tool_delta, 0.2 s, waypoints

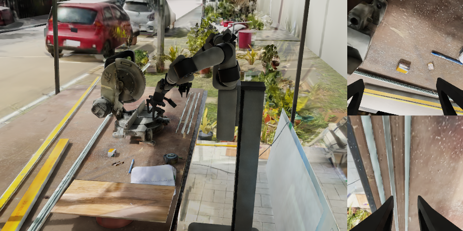R 75 724 2387, 1 99 14, -99 -1 14, 29. L -116 646 1778, -34 94 -2, 34 11 -94, 89. Camera 853, 0 34 94, 100 0 0

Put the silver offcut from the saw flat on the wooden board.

R500500500500500500501 L507490502501499503501
